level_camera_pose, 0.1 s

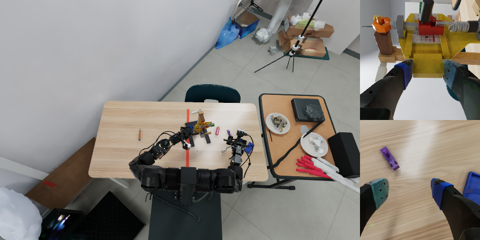R 378 1254 505, 22 70 68, 95 -1 -30, 49. L 77 1104 508, 85 0 53, 2 100 -3, 34. Camera 1328, 0 89 46, 100 0 0
R594813376522570568595499470049 L519776377585500553502600497034

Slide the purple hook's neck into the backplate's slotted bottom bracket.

R592814380519571568597500474050 L519776377585500553502600497000
